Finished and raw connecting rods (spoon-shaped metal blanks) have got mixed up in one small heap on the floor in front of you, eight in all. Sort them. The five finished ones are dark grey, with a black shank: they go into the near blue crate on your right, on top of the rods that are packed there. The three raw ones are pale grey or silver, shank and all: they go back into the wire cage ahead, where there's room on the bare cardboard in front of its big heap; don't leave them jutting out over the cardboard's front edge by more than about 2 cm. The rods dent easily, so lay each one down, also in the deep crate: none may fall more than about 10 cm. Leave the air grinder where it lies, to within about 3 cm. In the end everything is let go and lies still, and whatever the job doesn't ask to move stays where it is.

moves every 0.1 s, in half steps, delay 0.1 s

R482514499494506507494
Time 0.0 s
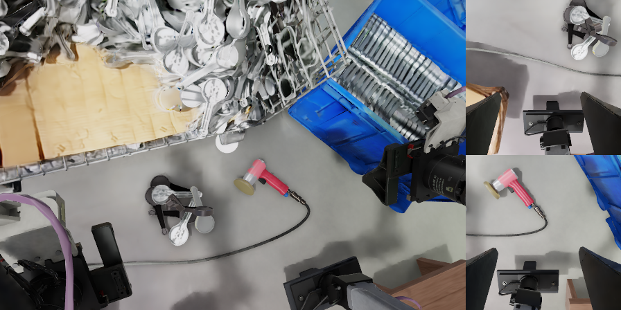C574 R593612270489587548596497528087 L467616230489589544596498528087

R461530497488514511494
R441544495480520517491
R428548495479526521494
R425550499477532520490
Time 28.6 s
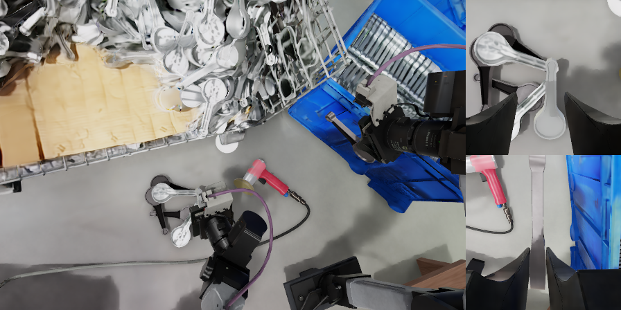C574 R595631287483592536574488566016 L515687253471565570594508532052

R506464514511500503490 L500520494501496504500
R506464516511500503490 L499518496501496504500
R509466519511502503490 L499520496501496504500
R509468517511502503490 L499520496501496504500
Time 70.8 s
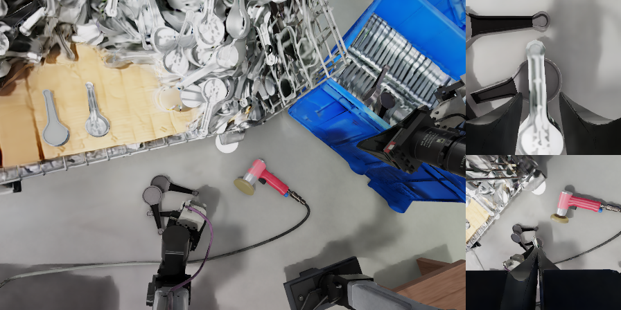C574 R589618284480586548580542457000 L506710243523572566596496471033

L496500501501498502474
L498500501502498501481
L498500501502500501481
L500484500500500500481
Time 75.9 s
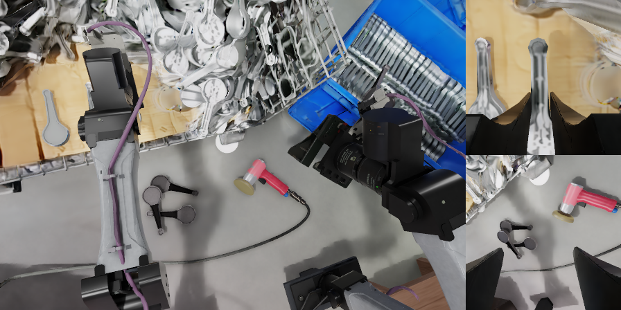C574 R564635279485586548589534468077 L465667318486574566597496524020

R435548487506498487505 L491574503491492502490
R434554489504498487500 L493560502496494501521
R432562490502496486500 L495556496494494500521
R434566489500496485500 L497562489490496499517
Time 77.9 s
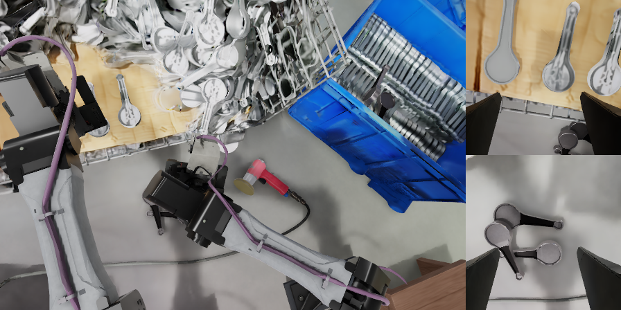C574 R506677267500586551599505491083 L441659296476581554589496545087

R422548487507492490500 L455510422487490496500
R421548485507492490500 L457512420487490496500
R427546485507492490500 L462514426487492496500
R435540487507494492500 L470516433487494496500
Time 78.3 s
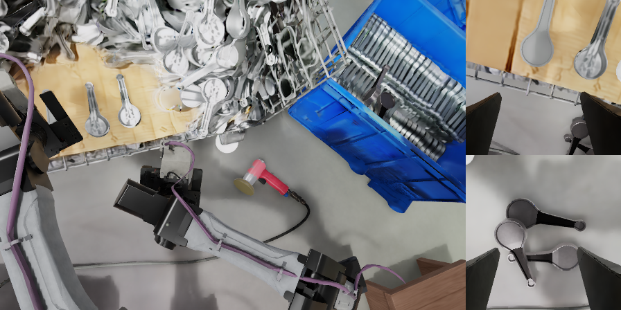C574 R494685265503585552600499496083 L432656284473583549585496553087

R447534488507496492500 L477516443489496495500
R453526490506496495500 L485518452489498495500
R461524492506496495500 L492520458489498495500
R466520490506496495500 L496522463489500497500
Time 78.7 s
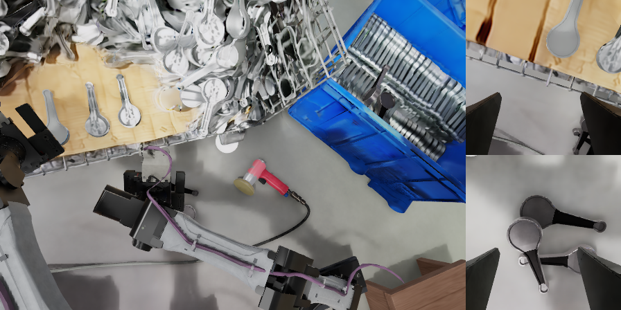C574 R487690264505585552600495498083 L426655277472584546582496557087

R474518490505496497500 L500520471490500497500
R476518489505496497500 L502520473490500497500
R478516489505496497500 L500520471490500497500
R478518489505496497500 L498520470490500497500
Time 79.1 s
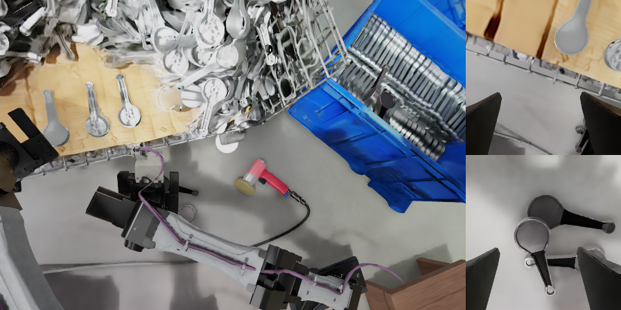C574 R484691264505585553600494499083 L424655275471585545581497558087

R481520488506496495500 L497520468490500497500
R483518489506498495500 L500520471491500495500
R484516489506498495500 L505522476491502495500
R486514490 L510522482493502496500
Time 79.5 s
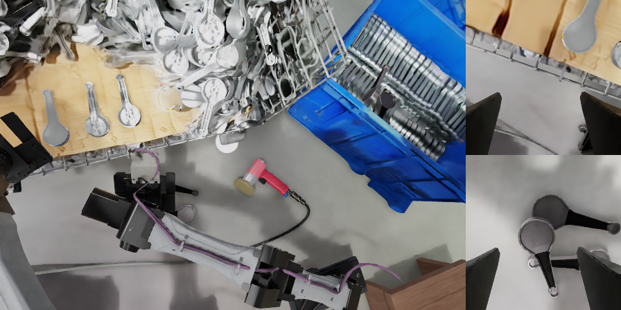C574 R482692264506585553600493500083 L422655272471585544580497559087

R490512491 L511520484492502498500
R490510491 L511522484492502498500
R490510491 L510522486492502498500
R492510491 L507518490494502498500
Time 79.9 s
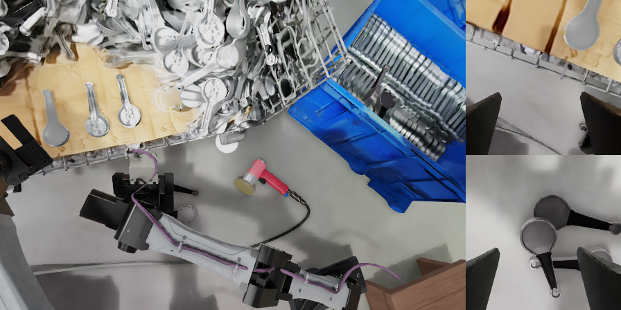C574 R481693263506584554600493500083 L422655271472586543580497559087

R497508495 L504510495
L503506497
hold
hold
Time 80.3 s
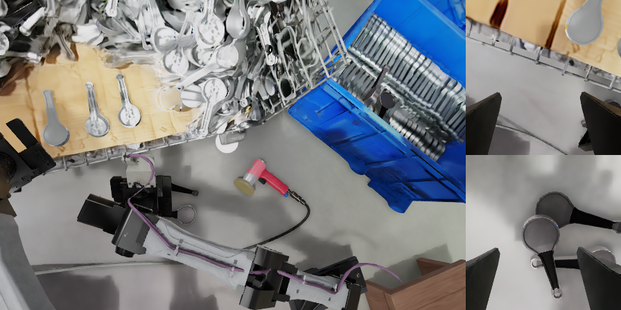C574 R481694262507583555600492501083 L423657270473587541581498559087

hold
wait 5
R502524501
R502546501
R511576497
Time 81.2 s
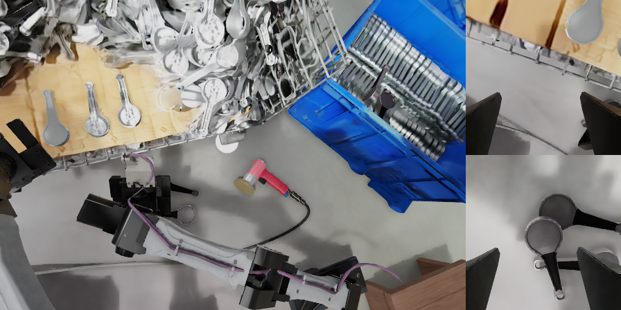C574 R479695263505583556600494500083 L423657270473587541581498559087

R520594496495500494500
R523578494496500493500
R523560494495500490500
R516544496497500495500
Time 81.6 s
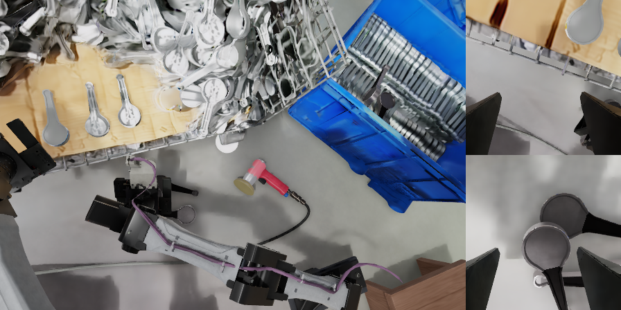C574 R480706262505583556600494500083 L423657270473587541581498559087

R511528499
R513520498
R513514498
R511510499
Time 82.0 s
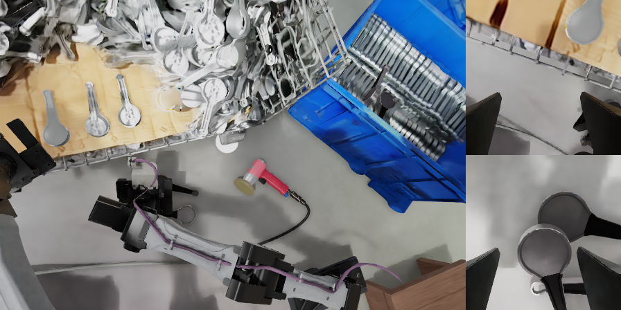C574 R480709262505583556600494500083 L423657270473587541581498559087

R511510499
R511512499497500497480
R509510498497500497480
R507506498499498498460
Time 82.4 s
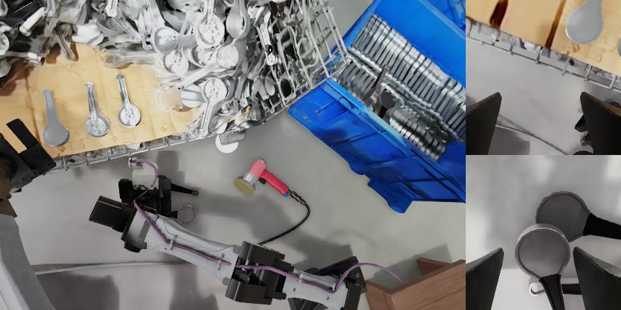C574 R481709262505583556600493501069 L423657270473587541581498559087

R503506497498498499460
R503504497498498499460
R503504497498500499460
R503494497498500499460
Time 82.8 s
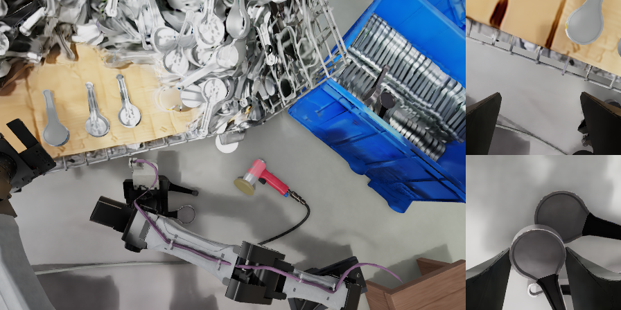C574 R481710262506583556600493501056 L423657270473587541581498559087

R503482497
R509452497
R515420498
R539386501498504501490
R554350508502508509490
R530360517504508514490
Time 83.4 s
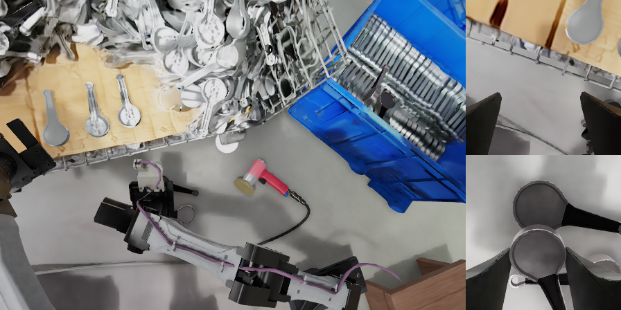C574 R488707260511584552599486501056 L423657270473587541581498559087

R543358523507510517490
R569372521507512512490
R597374517503514509490
R599364524507516512490
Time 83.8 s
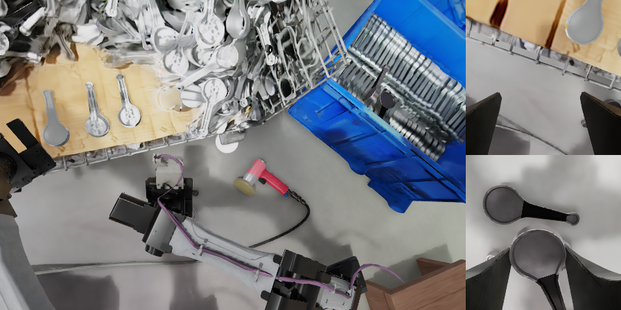C574 R500692261514585552599486496056 L423657270473587541581498559087

R604362523506516514490
R609368520507514512490
R612376517505512510490
R614384515507512506490
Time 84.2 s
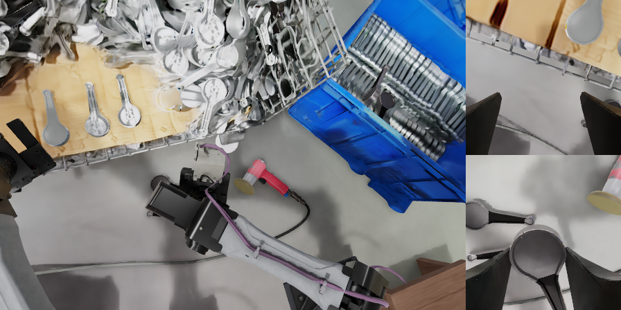C574 R518675264515584551599490487056 L423657270473587541581498559087

R614384515505510506490
R614386515505508506490
R614384515507508506490
R615386514507506504490
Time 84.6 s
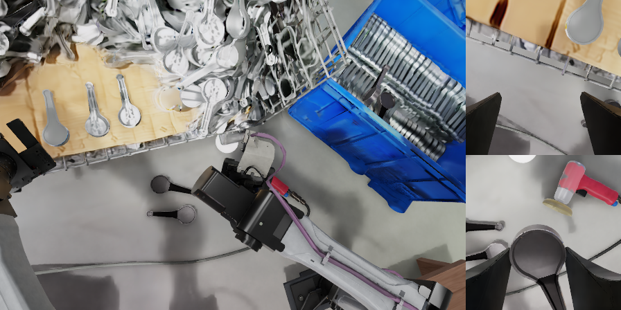C574 R538660267519584550597490478056 L423657270473587541581498559087

R615392514506506502490
R613398513506506502490
R587418509506502502490
R557430506507498504490
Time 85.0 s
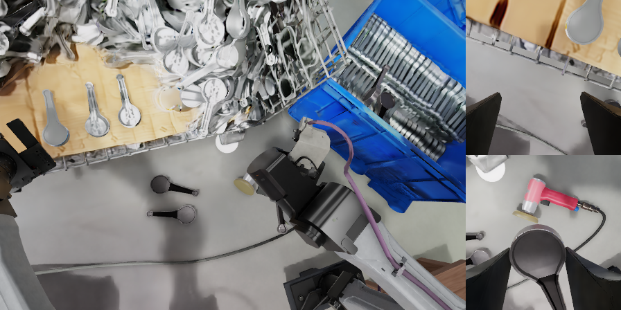C574 R558647269524584549595490471056 L423657270473587541581498559087

R526448504507494504490
R510458501505494506490
R504462501507496506490
R504460501507498506490
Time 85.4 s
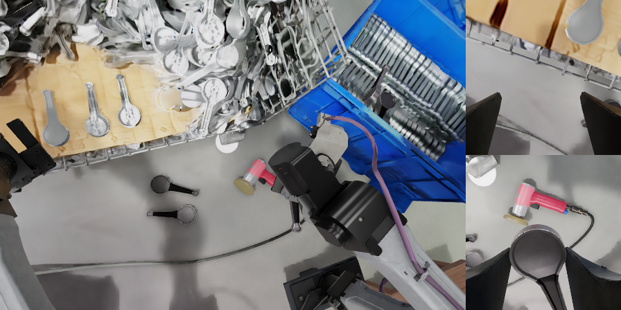C574 R562644270524584548595489472056 L423657270473587541581498559087

R504460501508498507490
R503460503508498507490
R501464504508498507490
R501474502507500504490
